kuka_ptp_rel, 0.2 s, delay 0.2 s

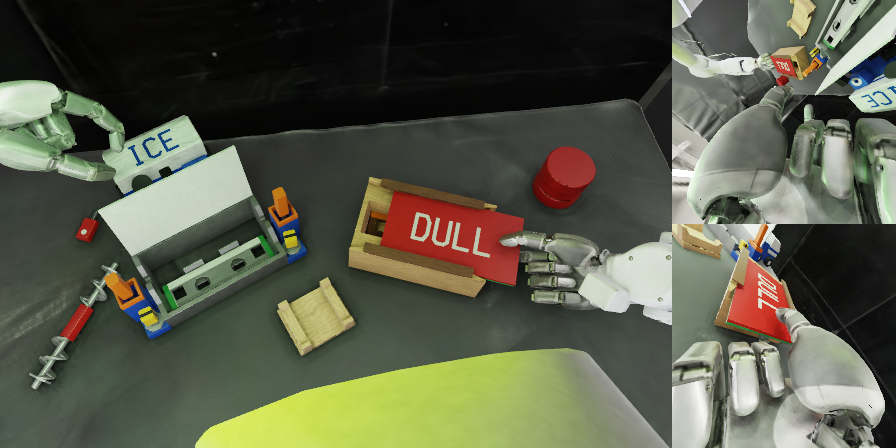R joints 91 -62 -48 85 42 10 -13, 440 -252 64, 42 91 -4, 8 1 100, 25, tips -47 -77 198, -44 -109 197, -25 -78 96, -5 -80 91, 14 -87 81. L joints 73 -52 34 64 -88 51 18, 539 244 271, -26 -63 -74, 96 -12 -24, 32, tips -48 74 196, -46 114 196, -26 76 99, -5 79 94, 13 84 83. Camera 167 43 784, 44 -7 -90, -16 -99 0

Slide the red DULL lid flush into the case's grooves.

R: PTP_REL {A1 0.21, A2 -1.41, A3 -0.50, A4 -0.37, A5 -0.83, A6 1.32, A7 -0.60}
R: GRIP(27.3)
L: GRIP(33.6)
